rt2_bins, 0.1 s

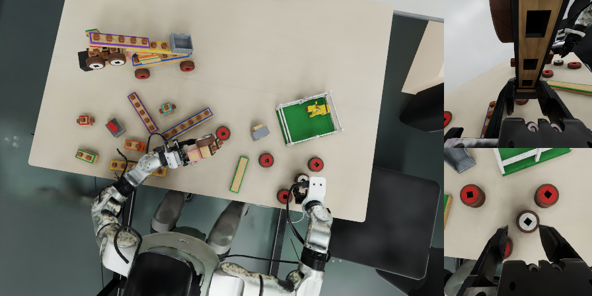R 275 -326 58, 50 13 -85, 19 -98 -4, 51. L 313 21 121, 52 -85 8, -82 -52 -26, 31. Camera 268 -50 935, 7 1 -100, 25 -97 0

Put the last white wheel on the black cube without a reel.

0 128 128 128 127 128 128 94 128 128 128 128 128 128 255
